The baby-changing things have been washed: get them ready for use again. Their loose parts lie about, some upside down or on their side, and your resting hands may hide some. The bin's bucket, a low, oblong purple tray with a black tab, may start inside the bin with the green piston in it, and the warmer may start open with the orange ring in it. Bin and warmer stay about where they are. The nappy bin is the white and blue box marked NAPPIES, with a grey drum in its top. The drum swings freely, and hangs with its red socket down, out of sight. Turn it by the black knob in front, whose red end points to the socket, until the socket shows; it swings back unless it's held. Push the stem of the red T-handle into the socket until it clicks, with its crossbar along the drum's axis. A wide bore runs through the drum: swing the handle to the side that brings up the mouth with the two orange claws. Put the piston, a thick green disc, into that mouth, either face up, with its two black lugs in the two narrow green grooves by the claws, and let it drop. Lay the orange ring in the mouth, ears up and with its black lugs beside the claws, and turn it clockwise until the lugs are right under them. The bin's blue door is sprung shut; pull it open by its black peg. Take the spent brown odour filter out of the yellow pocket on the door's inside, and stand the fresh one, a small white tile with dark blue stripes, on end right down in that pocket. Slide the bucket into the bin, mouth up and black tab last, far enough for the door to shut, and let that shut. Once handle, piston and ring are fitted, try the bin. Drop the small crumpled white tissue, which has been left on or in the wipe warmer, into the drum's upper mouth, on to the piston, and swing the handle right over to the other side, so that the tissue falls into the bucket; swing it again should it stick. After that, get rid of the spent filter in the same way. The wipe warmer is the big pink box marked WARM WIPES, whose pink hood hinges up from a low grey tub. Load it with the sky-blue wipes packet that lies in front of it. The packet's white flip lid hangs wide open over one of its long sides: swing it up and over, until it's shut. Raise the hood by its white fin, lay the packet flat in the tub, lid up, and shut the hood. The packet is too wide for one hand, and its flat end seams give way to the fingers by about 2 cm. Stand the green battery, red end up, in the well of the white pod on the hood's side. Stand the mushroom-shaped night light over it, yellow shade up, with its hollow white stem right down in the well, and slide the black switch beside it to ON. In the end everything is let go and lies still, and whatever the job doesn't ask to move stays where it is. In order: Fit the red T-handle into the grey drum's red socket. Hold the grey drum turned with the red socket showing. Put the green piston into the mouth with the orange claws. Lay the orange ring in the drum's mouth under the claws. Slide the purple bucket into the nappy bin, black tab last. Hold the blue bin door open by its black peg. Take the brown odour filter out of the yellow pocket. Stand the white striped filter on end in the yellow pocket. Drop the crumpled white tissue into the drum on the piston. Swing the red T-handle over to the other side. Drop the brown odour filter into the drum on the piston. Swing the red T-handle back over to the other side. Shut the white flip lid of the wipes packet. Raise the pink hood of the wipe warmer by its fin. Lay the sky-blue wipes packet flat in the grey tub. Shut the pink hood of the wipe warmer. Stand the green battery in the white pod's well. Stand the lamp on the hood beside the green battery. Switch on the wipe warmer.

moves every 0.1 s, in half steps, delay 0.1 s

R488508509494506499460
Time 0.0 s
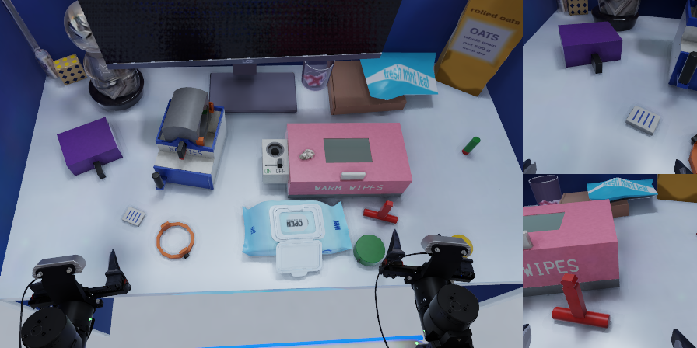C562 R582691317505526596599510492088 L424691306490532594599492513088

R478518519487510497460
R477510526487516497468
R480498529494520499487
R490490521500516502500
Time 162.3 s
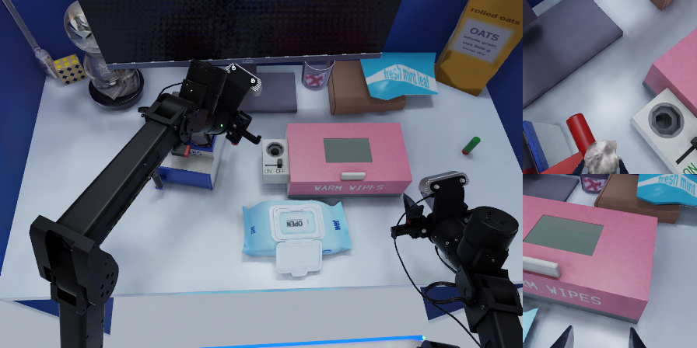C562 R578678332480548586598501522035 L493676374539576551580500439020

L424478519500480500490
L423478515500480500490
L423476515500482500490
L429478512500482500490
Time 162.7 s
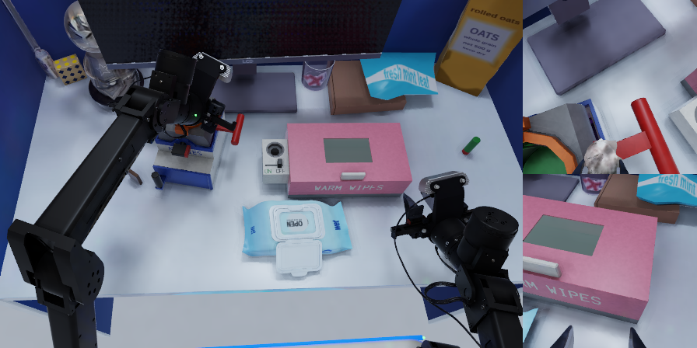C562 R578678332480548586598501522035 L479673378533576556586500450020

L452486507500488500490
L462492506500490502490
L467500507500492500490
L465502508500490500490
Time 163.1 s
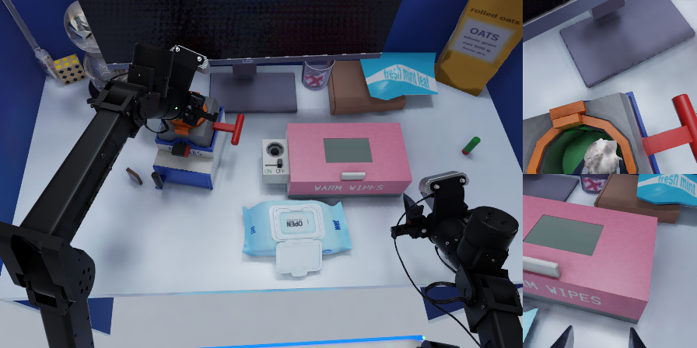C562 R578678332480548586598501522035 L470672380529576558590500456020

L477510507500494500490
L493514506
L503514503
L502514502
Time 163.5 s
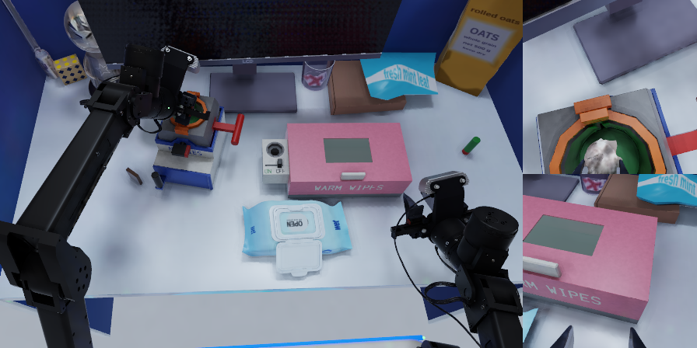C562 R578678332480548586598501522035 L466674382526577559591499460020

L502514502
L500514502
L501512504
L502508502
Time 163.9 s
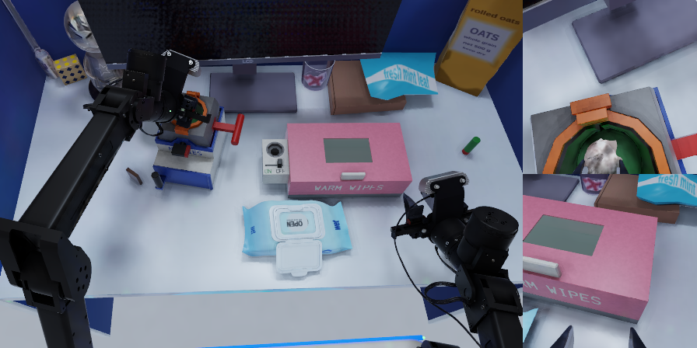C562 R578678332480548586598501522035 L466677382526576559591500460020

L502504502
L500504500500500500514
L500502500500500500510
L500502500500500500507
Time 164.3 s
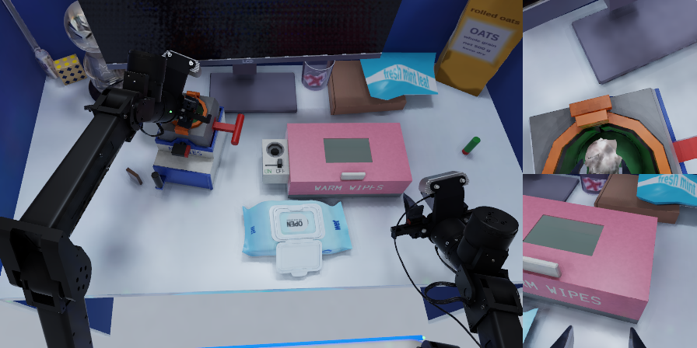C562 R578678332480548586598501522035 L467677382527576559591500460026

L500502498
hold
hold
hold
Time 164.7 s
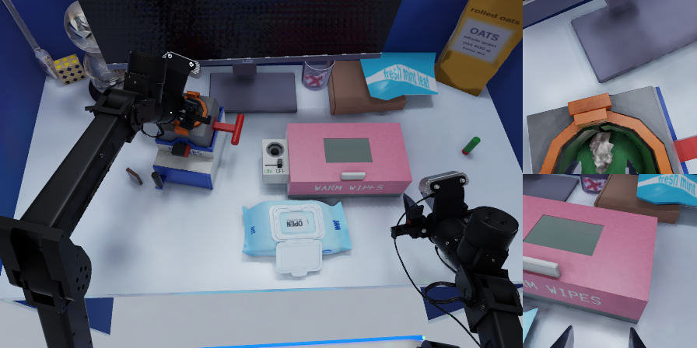C562 R578678332480548586598501522035 L467678382526576559591500460029

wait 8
L495474489
L491446479500500502500
L494442475508502508500
L497456478516506515500
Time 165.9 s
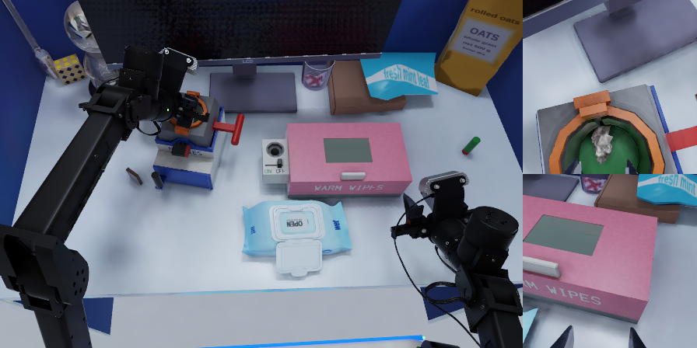C562 R578678332480548586598501522035 L466672380526576560591501459029

L504486483521510522500
L508498490528512526500
L513500493533512527507
L517498494535514527507
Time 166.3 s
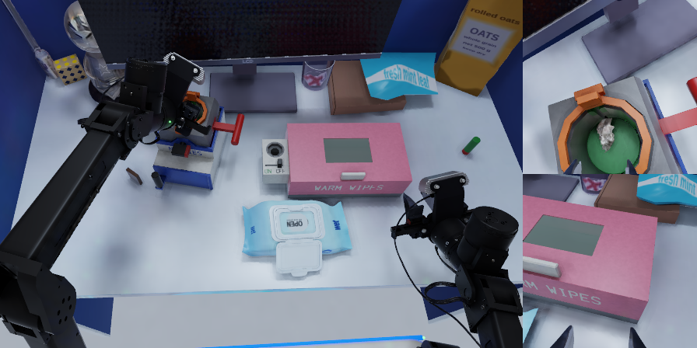C562 R578678332480548586598501522035 L467669375521570568587518455030

L521504491535514527500
L526510490535512529500
L534516486535512529500
L540520485535512527500
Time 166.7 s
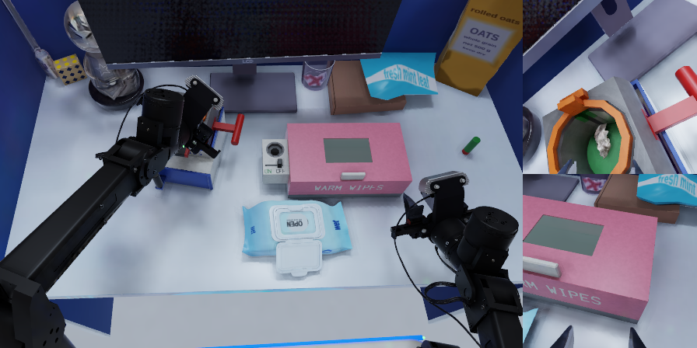C562 R578678332480548586598501522035 L472672372517559579578541453035

L545524482535512527500
L549528479537512527500
L552530478534510525500
L551528480532508522500
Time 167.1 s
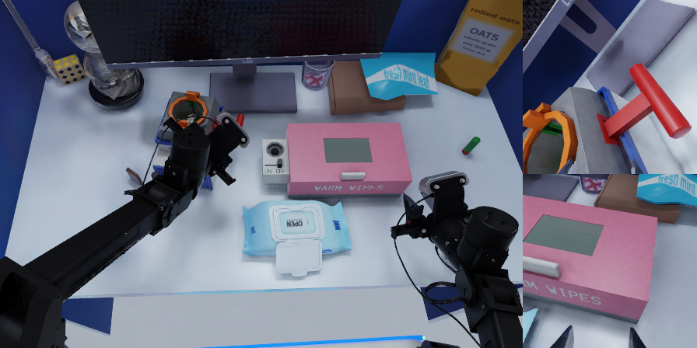C562 R578678332480548586598501522035 L481679366517545588564563456035

L538524487524506517500
L529526500520504514500
L525524513517504511500
L520522514512502510500
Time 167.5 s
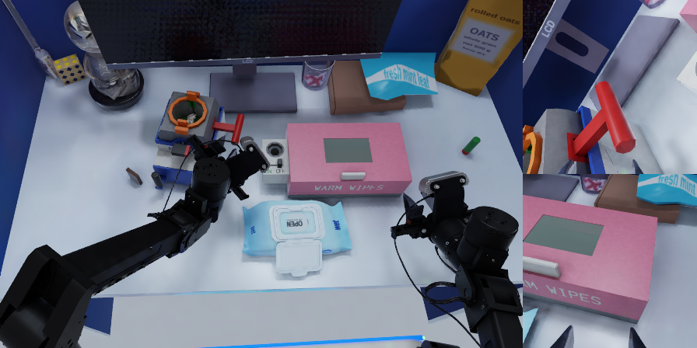C562 R578678332480548586598501522035 L489684364518533593555575463035

L512514518505500505500
L505508521
L503508524
L501510522
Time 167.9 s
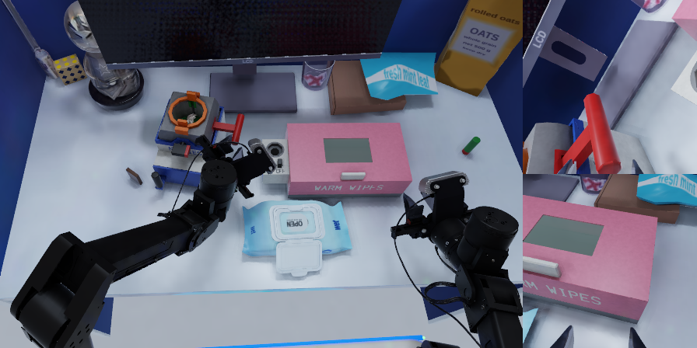C562 R578678332480548586598501522035 L492686367518531593552578465035

L500510520
L502508518
L502508518
L502506516
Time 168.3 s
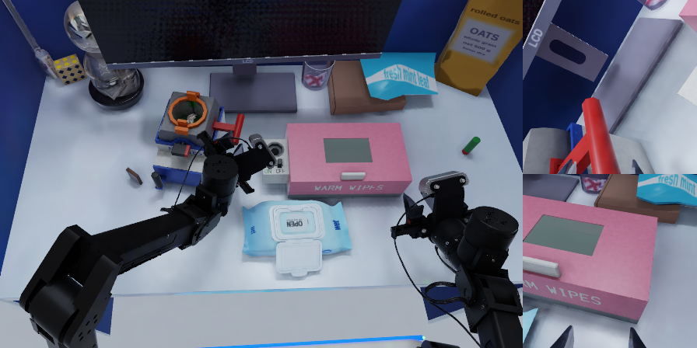C562 R578678332480548586598501522035 L492687370517531594552578465035

L501506512
L501504506
L501506504
L501504504
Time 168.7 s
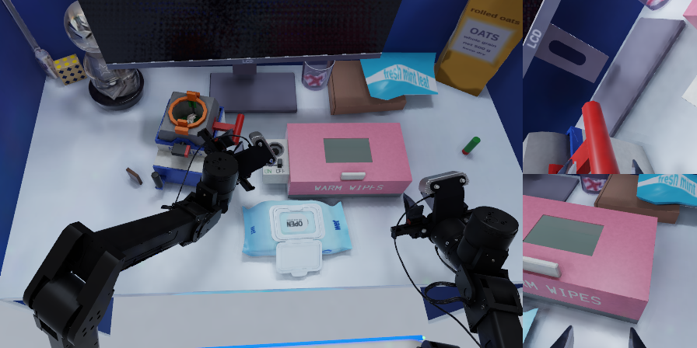C562 R578678332480548586598501522035 L492688371517531594552578465035

L501504504
L500504502
hold
hold
hold
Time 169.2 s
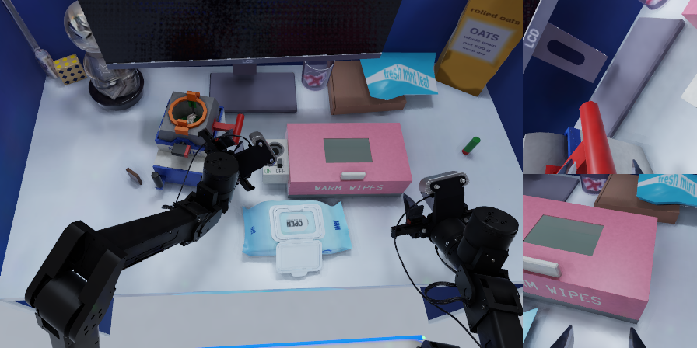C562 R578678332480548586598501522035 L492688371517531594552578465035

L495462497500496490486
L492422492497494478486
L478406495494490466492
L464412502495486458500
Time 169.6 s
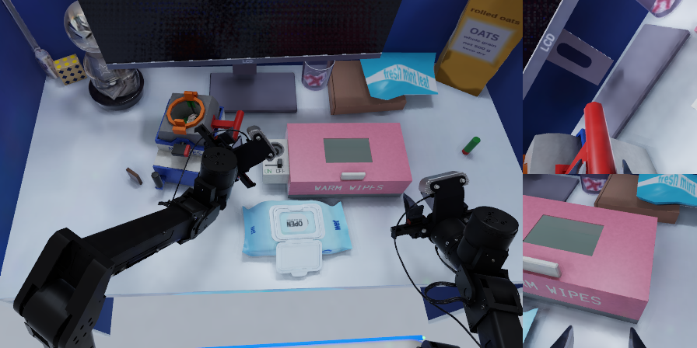C562 R578678332480548586598501522035 L491680371518530594559573465023

L456440504490486457500
L453454502488486458500
L452460505490484457500
L450466505490484457500
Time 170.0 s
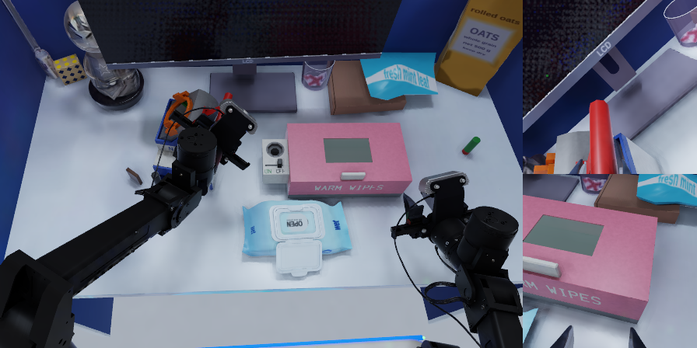C562 R578678332480548586598501522035 L484668372519530594578553467023

L450472505490484457500
L450476505490484457500
L450480505490484457500
L452484505490486457500
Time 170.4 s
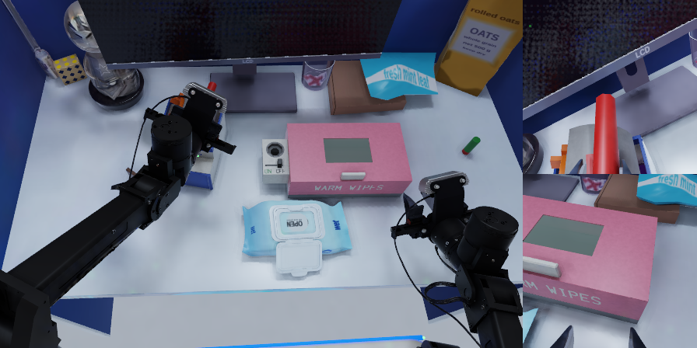C562 R578678332480548586598501522035 L476663373518530594592529473023

L452488505492486457500
L454494504492486457500
L454500504492486455500
L454502504490486455500
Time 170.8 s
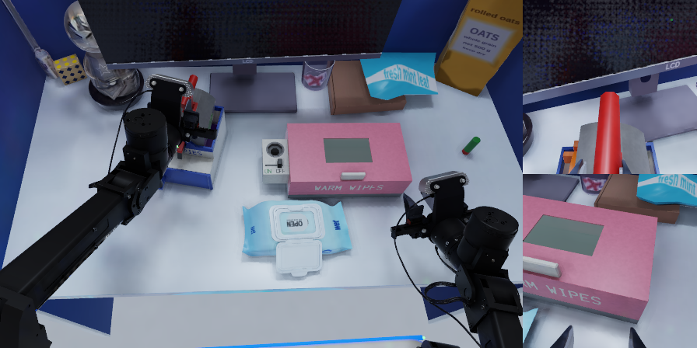C562 R578678332480548586598501522035 L466661375517530594598503481023

L454506504492486457500
L455508502492488457500
L458514503492488457500
L458514503492488455500
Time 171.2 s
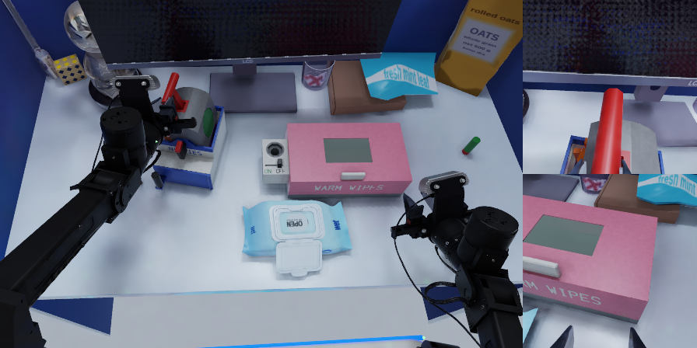C562 R578678332480548586598501522035 L457663376517530594597476491023

L458520505492488455500
L458528505492488457500
L461538507492488457500
L464544506492488457500
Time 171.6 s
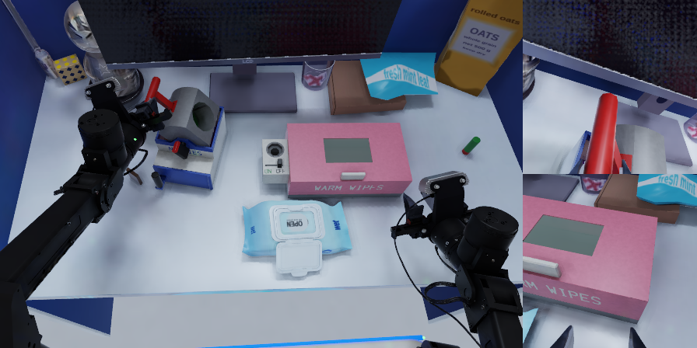C562 R578678332480548586598501522035 L448667378516530594587451501023

L468552505494490456500
L474552504495492460500
L484540504495494470500
L492530502498496480500
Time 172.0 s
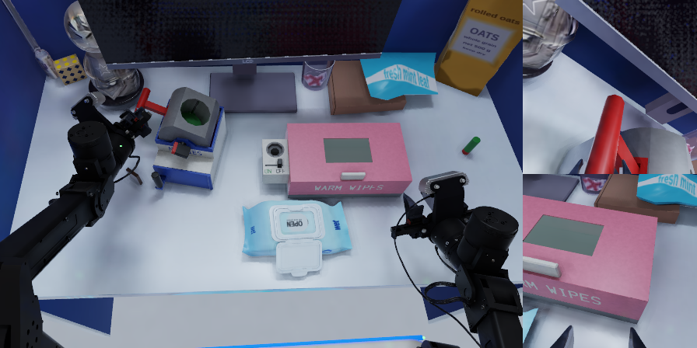C562 R578678332480548586598501522035 L441677379516531594572431511023

L498526500501498485500
L500528500501500487500
L502524500500500490500
L502518500500500492500
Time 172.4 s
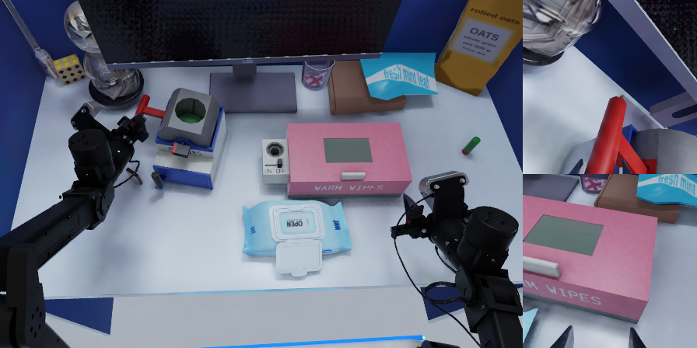C562 R578678332480548586598501522035 L439683379516531594565426513023

L500514500501500494500
L502514500
L502514500501500494500
L502514500501500494500
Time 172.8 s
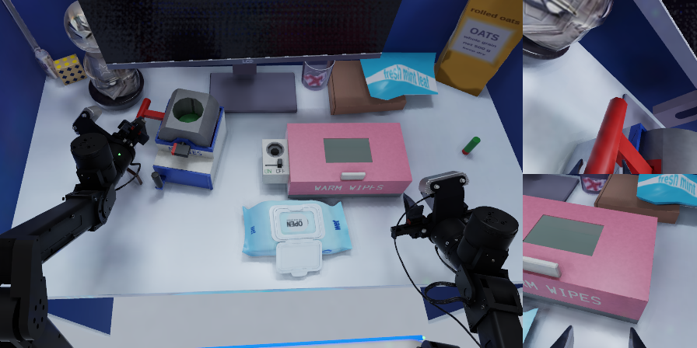C562 R578678332480548586598501522035 L439686379516531594563423514023

L502510500
L502504500
L503502497
L503502497
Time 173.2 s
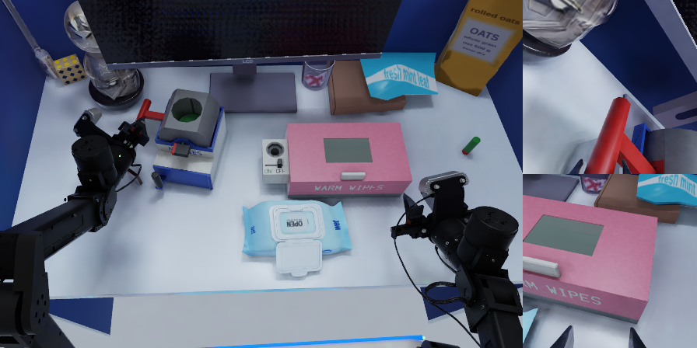C562 R578678332480548586598501522035 L439687380516530594561422514023

L503502497
hold
hold
L496492474500502500513
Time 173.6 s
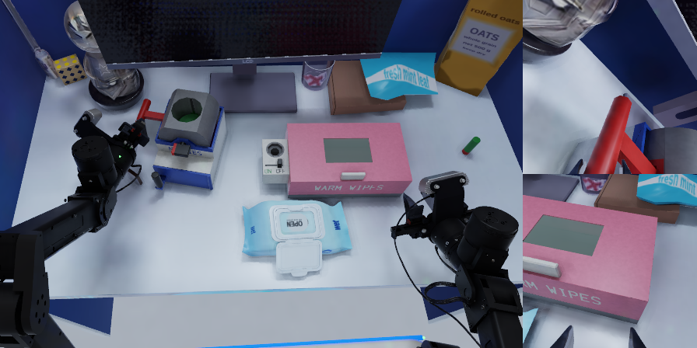C562 R578678332480548586598501522035 L439688379517530594561422514023

L491484449500502500513
L486482448500506508526
L486490458499510515520
L486508464497518523511
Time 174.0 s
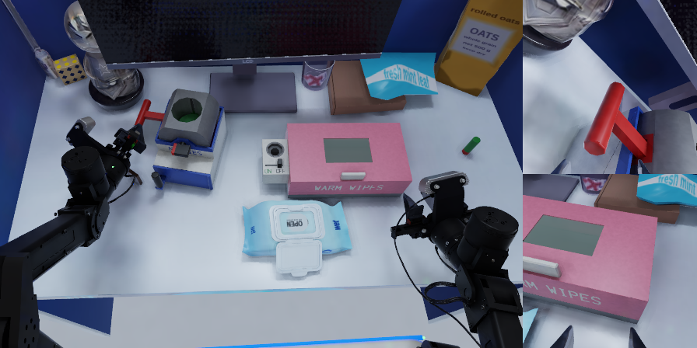C562 R578678332480548586598501522035 L438685372519530594563423512047

L486514466498526529500
L487516470499528533500
L490518472500530535500
L490520474500530535500
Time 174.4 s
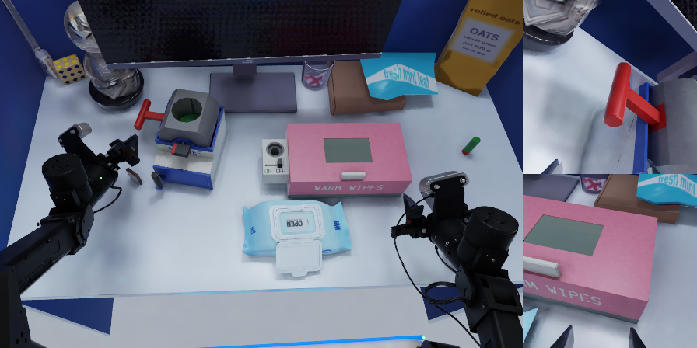C562 R578678332480548586598501522035 L435687366527534590575434502053

L490520472499530533500
L490518472499530533500
L490516474499530533500
L488516474500530535500
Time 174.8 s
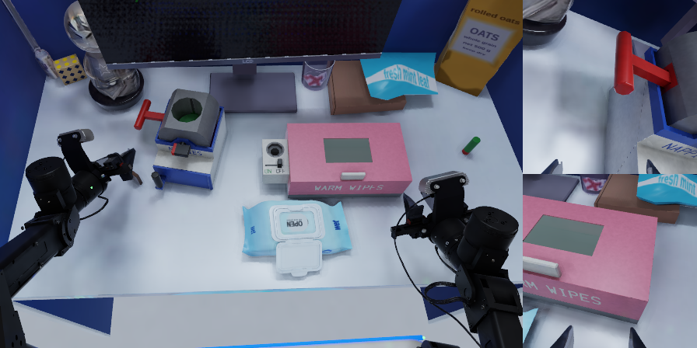C562 R578678332480548586598501522035 L433690361536540584586450487053

L488516474500530535500
L488516474499530533500
L490516474499530533500
L490516472499530533500
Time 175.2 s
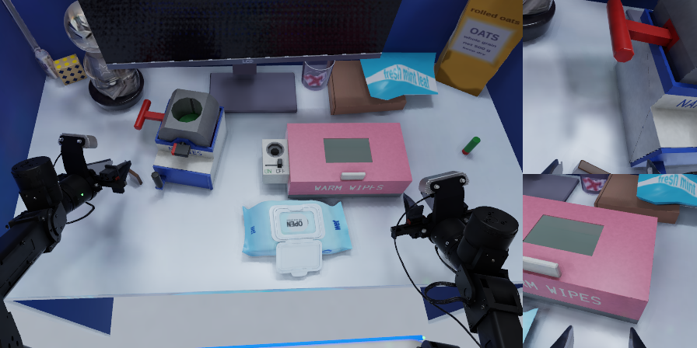C562 R578678332480548586598501522035 L430693357541548577590468471053

L490516472499532533500
L494510481499522521500
L496510482500518518500
L496512480500518518500
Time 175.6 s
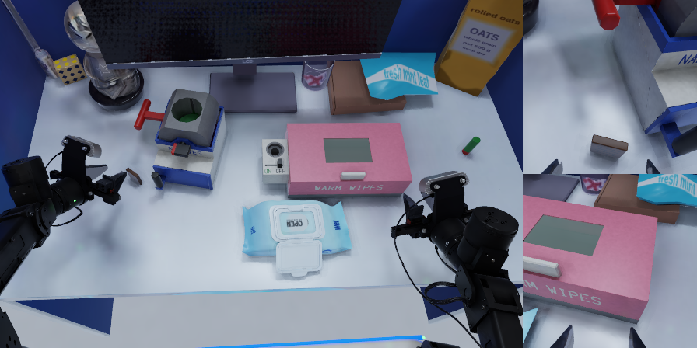C562 R578678332480548586598501522035 L428695353544555571589484458053

L494510481498520519500
L497504486498514511500
L499506488498512511500
L499510486498514511500
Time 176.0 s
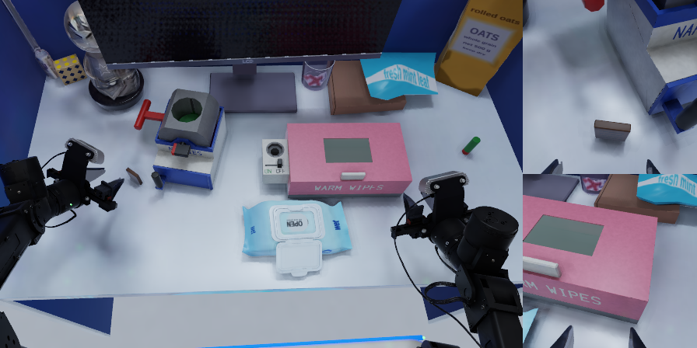C562 R578678332480548586598501522035 L427697351544559567586493450053

L495510485497516515500
L495510485497516515500
L499508488498510509500
L498508492497504505500
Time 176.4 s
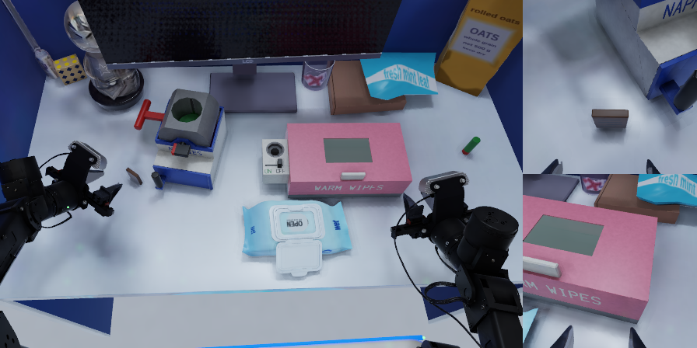C562 R578678332480548586598501522035 L426697349545563564582500442053

L499506494
L499506494
L499504496
L499504494
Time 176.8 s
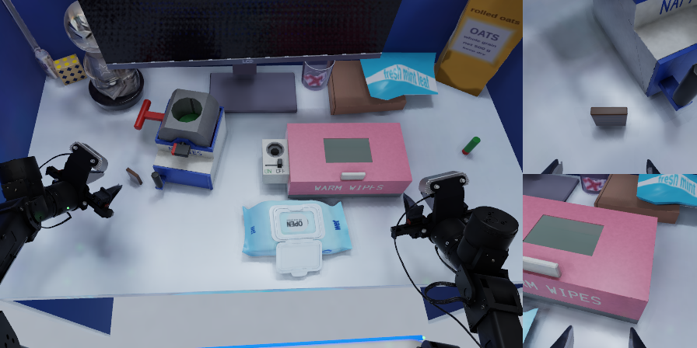C562 R578678332480548586598501522035 L426698348545563563581501441053

L499504496
hold
hold
hold
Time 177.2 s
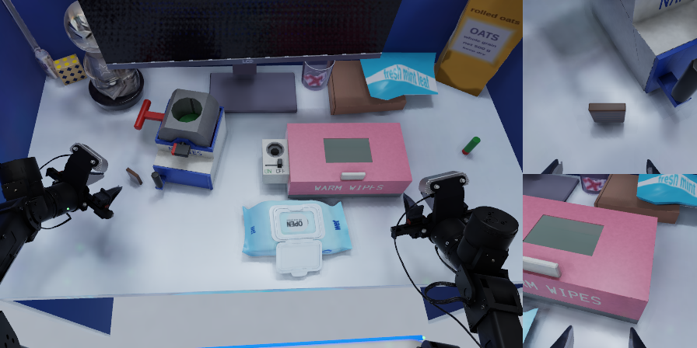C562 R578678332480548586598501522035 L426698348545564562581501442053

L512516516
L521528530
L521528530
L516520527
L514516526
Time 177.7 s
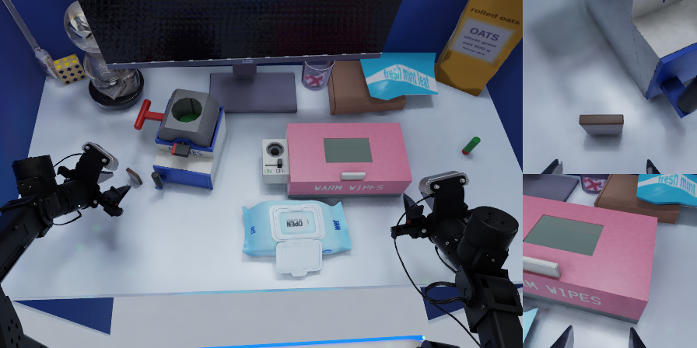C562 R578678332480548586598501522035 L429703351545565562581500441053

L514516524
L513512520
L508508517
L507504513
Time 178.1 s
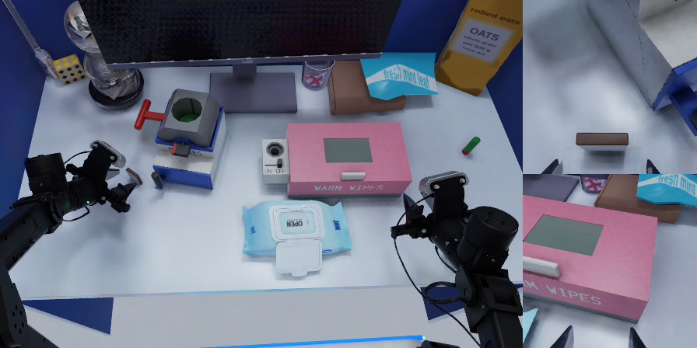C562 R578678332480548586598501522035 L431707355544565562581500441053

L507504513
L507506513
L507508513
L507506513
